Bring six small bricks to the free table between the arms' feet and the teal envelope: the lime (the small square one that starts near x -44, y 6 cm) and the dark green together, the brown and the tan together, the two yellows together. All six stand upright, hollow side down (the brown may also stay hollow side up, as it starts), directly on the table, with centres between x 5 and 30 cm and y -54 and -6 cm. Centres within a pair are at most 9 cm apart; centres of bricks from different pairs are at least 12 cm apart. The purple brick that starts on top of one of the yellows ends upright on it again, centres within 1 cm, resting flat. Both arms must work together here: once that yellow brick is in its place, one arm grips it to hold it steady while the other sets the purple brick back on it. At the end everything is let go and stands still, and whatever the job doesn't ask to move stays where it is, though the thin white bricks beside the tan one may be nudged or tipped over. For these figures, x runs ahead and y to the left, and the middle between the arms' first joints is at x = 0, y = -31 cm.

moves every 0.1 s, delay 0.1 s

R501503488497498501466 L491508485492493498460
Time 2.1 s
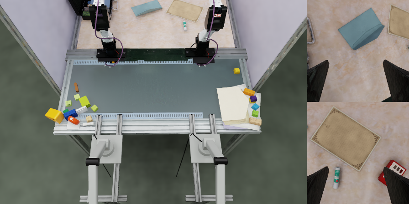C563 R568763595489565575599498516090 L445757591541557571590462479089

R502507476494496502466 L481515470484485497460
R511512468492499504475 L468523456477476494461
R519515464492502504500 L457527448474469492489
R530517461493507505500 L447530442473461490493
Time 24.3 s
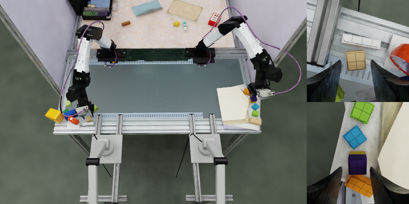C563 R653808414510585449401508493045 L398819394518573434405496470047

R500513500 L499505496
R500510500 L499500496
R500507500 L499498496
R501504500 L499497496
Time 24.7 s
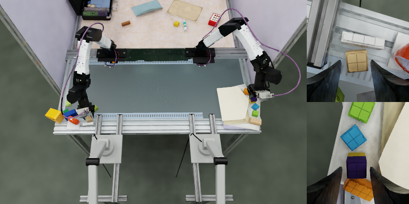C563 R653811414509586450400506493045 L399822394518574435405497469047

R501504500 L499497496
R501504500 L499497496
R500503500 L499498497
R501502500 L499498498
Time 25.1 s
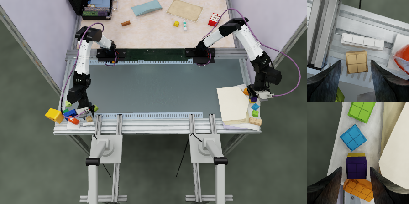C563 R653811414509587451400506493045 L399821393518573434405497470047

L498499499
hold
hold
hold
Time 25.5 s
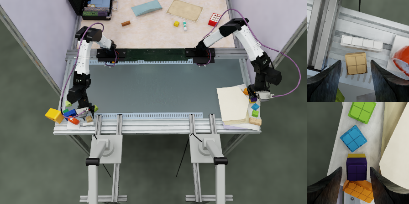C563 R653812414509587451400506492045 L399821393518573434404497471047

hold
hold
hold
R500500501500500500474 L500500500500500500472
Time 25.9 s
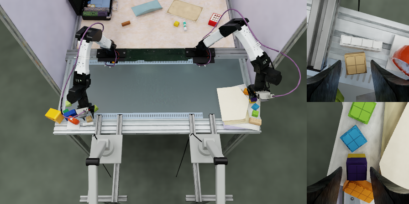C563 R653812414509587451400506492045 L398821393517573434404496471047

R500501501500500500474 L500500500500500500472
R499501500500500500481 L500500500500500500479
R499501500500500500488 L500500500500500500488
R500501500500500500488 L500500500500500500488
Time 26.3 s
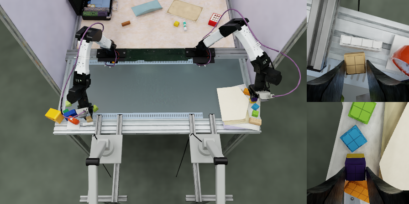C563 R653812414509587451400506492032 L398821393517573434404496471033

R500501501500500500488 L500501501500500500488
R499484501497500498490 L500485500497500501490
R498468501494500495490 L500469500493500502490
R495458510495498494490 L503459506493499500490
R492448518496496493490 L505450512493499498490
R480451536503494495490 L506455532499501492490
R469461551509493497490 L507468552507503486490
R456476568514493502490 L507480575514506480490
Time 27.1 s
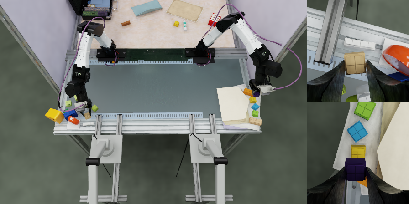C563 R652799418516584449401511488032 L399808395517568429404495472033

R447485579516493505490 L504486589518509477490
R451489588513489511490 L504487597519513476490
R457489592509485515490 L505487599518515476490
R465492595505478517490 L504492598517519477490
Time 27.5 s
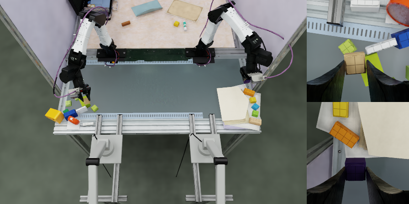C563 R638794439515590460402508482032 L397802417521573435402513484033

R469496597504473518490 L502497598517521477490
R467501595503469517490 L499504597518525478490
R464503591502467516490 L497507596518528479490
R464506592503461513490 L498510596517532480490
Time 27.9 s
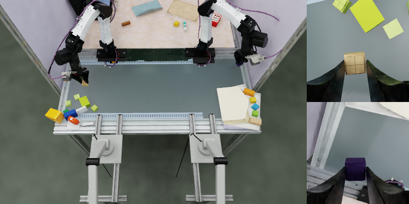C563 R633792470515593467411498454032 L393798445516578439405529511033

R465509592504457511490 L501511596516535481490
R465511587504452509490 L504511595514538483490
R466514581504449507490 L507511593513539484490
R466515572505447506490 L510513591512542487490
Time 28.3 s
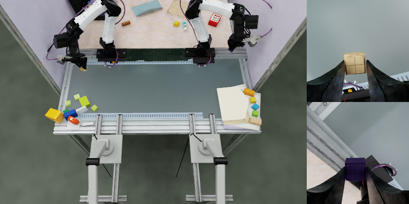C563 R625793500523594477444494418032 L389798473502583444421536550033

R467515566505446505490 L512514589512543489490
R471513562505446502490 L515514585511545491490
R476512561505446498490 L517513581510546493490
R473512557506446497490 L515512579510546498490
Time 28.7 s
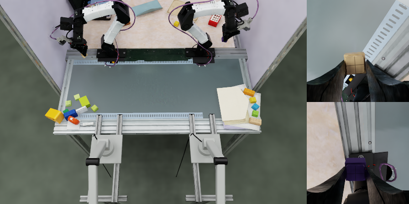C563 R615796523531595497500497400032 L389799500478587456459533585033

R470512554507447497490 L512512577510545502490
R466511550508447497490 L517511575511544504490
R463510549509447497490 L521510573512543504490
R458509546510447497490 L526509570512542506490
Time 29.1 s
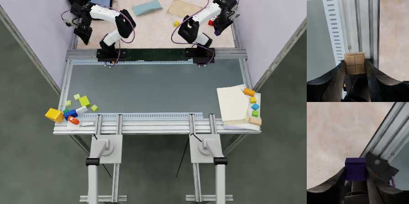C563 R602798539530593521556501417032 L393800523456588484511524597033

R455508545512447497490 L527506568513540508490
R449508541513447497490 L537505568516539508490
R445508537514447497490 L543504568519537507490
R439508532515447498490 L554503564524534505490
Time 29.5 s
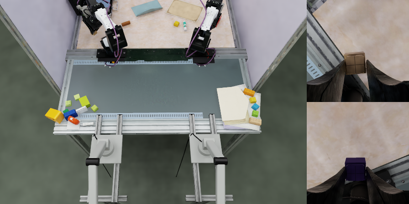C563 R588800549516590541589504455032 L402800541449584518553514584033

R436508527516448499490 L560500561527531502490
R431507521518448500490 L570499552530528497490
R428507516520448501490 L576497546532525493490
R429508507520451501490 L577503530529522489490
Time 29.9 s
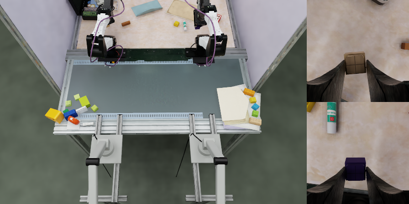C563 R565803553486583554598503520032 L426801558470573562588496547033

R433510501519455501490 L574508518525520486490
R443518494512463500490 L558519506514516490490
R453524491505470499490 L543527499506512496490
R472532495496483495490 L524535498496506503490
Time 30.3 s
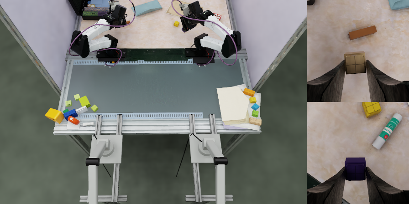C563 R546808547458575550575498566032 L449806560500561579597481515033

R485539498490493491490 L513542497489504509490
R497538501488500490490 L500540498488499511490
R503534500489503491490 L492535497489497510490
R503520501494503495490 L492522497494497506490
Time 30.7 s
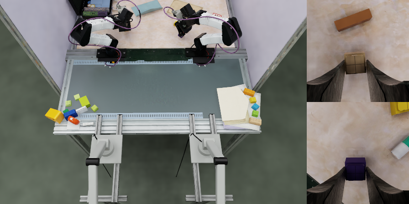C563 R542819545463586535567499574032 L453818559498570572599493510033

R501509503499503499490 L494512498498497502490
R500503503 L496506499
R501502502501503501490 L495506498
R502503501 L495507497
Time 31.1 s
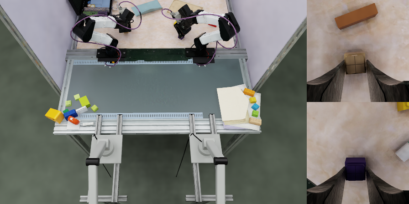C563 R542822545466588532567499574032 L453820559495571570599496511033

R502503501 L494507496
R502503501 L494507496
R502503500 L496505498
L497502499
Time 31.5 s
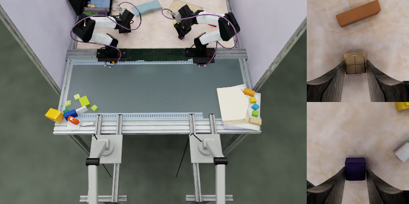C563 R543823545466588533568499573032 L452822558494572569599497512032

hold
hold
hold
hold
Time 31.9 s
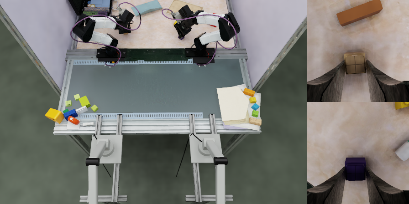C563 R543823545466588533569500572032 L452822558494572569599496512032

hold
R500500500500499500525 L499500500500499501530
R500500500500499500525 L499500500500500500530
R500500500500499500522 L499500500500500500525
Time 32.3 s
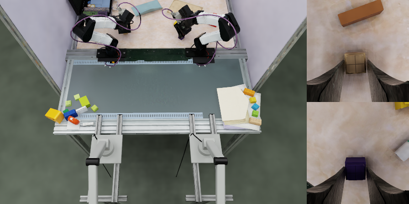C563 R543823545466588533569500572044 L451822558493572569599496513047

hold
hold
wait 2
R505491493 L496492494499501501500
R511482487499499499500 L491485488498502502500
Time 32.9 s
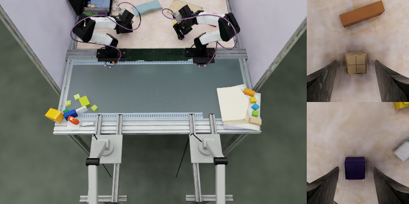C563 R543823545466588534570500572055 L451822558493572569599496514061

R510466486500500502500 L492470488500502499500
R506453488501500504500 L497456493503503496500
R515456491496508502500 L488457492498499498500
R528466490490516500500 L475466488492495503500
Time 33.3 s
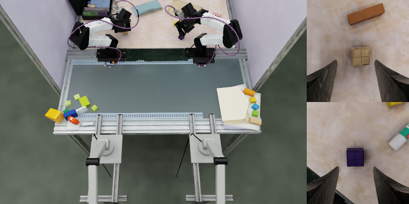C563 R544813544462585538570499572055 L449813556496569572599492514061

R551484489482531494500 L451483478480485508500
R565493488477541490500 L437493471471478511500
R567493485477548492500 L430491464469468506500
R565490483478551494500 L432489459470463502500
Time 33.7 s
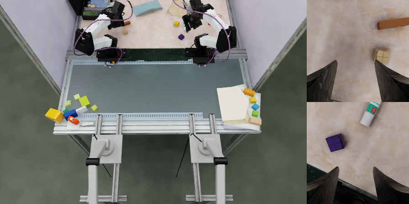C563 R558807546478589539590502545055 L434806554477577560593499537061

R560488478481553497500 L441486453474459497500
R557486475483554498500 L449484451478457494500
R552485470485555500500 L460485449482455491500
R548485467486555501500 L466486448486453489500
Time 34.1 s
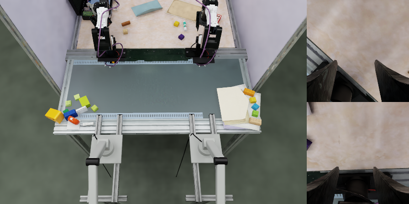C563 R578804546501595530599503487055 L413802545455587521561513578061

R542485462487555502488 L474486447489452489500
R538486459487555502488 L480486447492452489500
R532486456488555503491 L484485446493452492500
R528486453489556503500 L486484444493451494500
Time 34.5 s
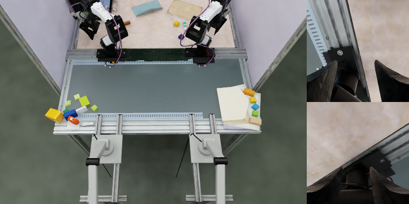C563 R595801539514598515574500433044 L401798531461591485511520597061

R524486451490556503500 L490484444494450495500
R521486449490556502500 L492484445495449496500
R523486447492556500500 L490485444496448500500
R527485446493556496500 L487485443497448504500
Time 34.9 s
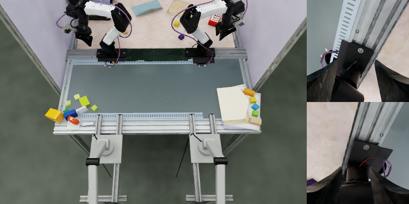C563 R607799526516599498522494403044 L395796515482591463458527587061

R526484440493557495500 L489485439497448505500
R525484437492557494500 L492485436497448506500
R526484428493557493500 L493487432499448507500
R527484421493556492500 L494490430501448508500
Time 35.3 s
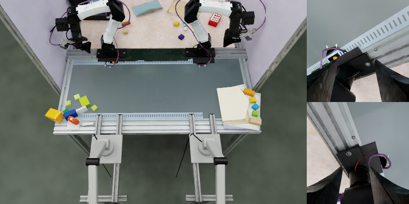C563 R617796507513598483462489408044 L390794496506590458417528549061

R532486415495552490500 L497493422500449510500
R536488412497548487500 L498495417499450511500
R536491409497542486500 L501499413499454514500
R535493407497538484500 L503500412498458515500
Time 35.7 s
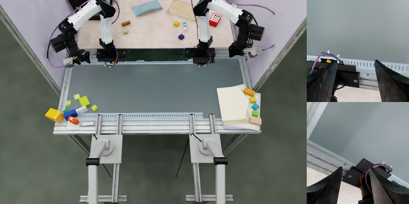C563 R627794479508596474419491442044 L390793470524591466403524496061

R536495407496532483500 L505503411496462518500
R537496407494528482500 L506503411494465519500
R542498408492522482500 L507504410492469520500
R546499409491518482500 L508504409491472521500
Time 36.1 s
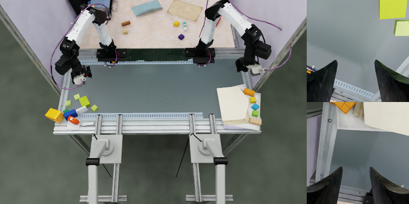C563 R636794449510594467404501473044 L395795440526593475412513455061

R547502416490514486500 L510506415491476520500
R545504422489512489500 L512506422491479519500
R542509444492507492500 L511508440493484514500
R538512460495504495500 L509509453495488511500
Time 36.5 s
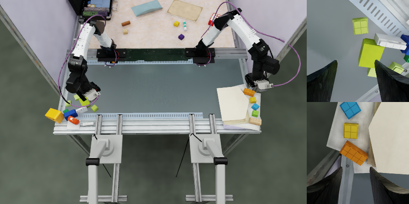C563 R649797423516590459402511486044 L402799414520595474427497432061

R520521477499504500500 L502520477501495506500
R507529486503504503500 L497531493507499504500
R499525494503504504500 L494525500507501503500
R497518499503503503500 L493516501505501503500
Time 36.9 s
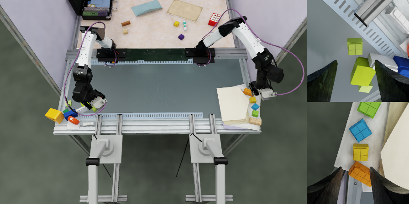C563 R654804416515590459401511488044 L406806407518596477432496427061

R499509499501503502500 L494505500502501503500
R499504499500503501500 L494499499500501503500
R499505499500503501500 L494499499
R498505500 L494499499
